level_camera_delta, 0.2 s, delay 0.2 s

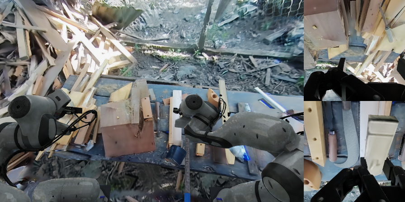R 178 956 540, 3 93 37, -99 -2 13, 34. L -405 759 446, 0 88 48, -100 -2 3, 89. Camera 1159, -1 83 55, 100 1 0

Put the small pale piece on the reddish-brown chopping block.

R432480498497496498466
